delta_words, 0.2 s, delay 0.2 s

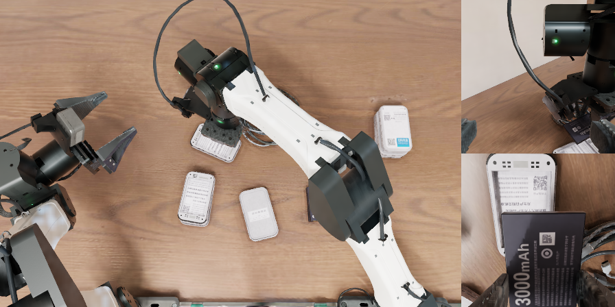R -17 808 328, 2 100 5, 41 -6 91, 47. L -210 671 300, 76 1 65, 65 4 -76, 75. Camera 890, -2 95 33, 100 2 0

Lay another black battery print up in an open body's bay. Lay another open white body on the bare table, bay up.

R left 20 down 29 tipaway 1 tipright 1 close 7 L right 3 up 7 near 3 tipnear 2 cw 3 tipright 2 open 1
